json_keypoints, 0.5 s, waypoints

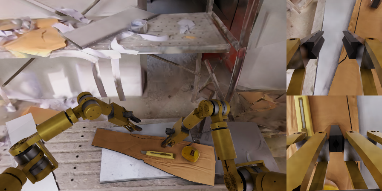R 518 -95 34, 17 35 -92, 97 -24 9, 0. L 604 36 91, 26 -53 -81, -96 -16 -21, 36. Camera -43 3 935, 72 0 -69, -1 -100 -2
{"right": {"points": [497.9, -137.6, 144.3, 508.5, -92.9, 33.0, 527.8, -97.6, 34.8]}, "left": {"points": [571.9, 99.7, 188.1, 576.7, 31.7, 85.5, 630.5, 40.6, 97.3]}}

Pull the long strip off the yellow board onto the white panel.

{"right": {"points": [498.1, -137.7, 142.9, 508.9, -92.7, 31.7, 528.2, -97.4, 33.5]}, "left": {"points": [575.3, 90.8, 167.9, 578.1, 23.0, 64.8, 633.8, 31.9, 76.6]}}
